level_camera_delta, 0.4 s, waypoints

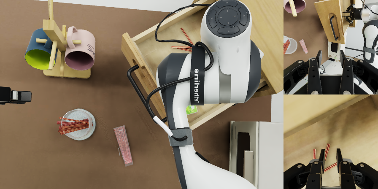R 280 761 181, 31 95 5, 8 3 -100, 23. L -195 613 50, 86 50 0, 50 -86 1, 44. Camera 1010, 9 99 10, 100 -9 0

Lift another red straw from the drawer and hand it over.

R507522507503503496501 L500500500500500500501
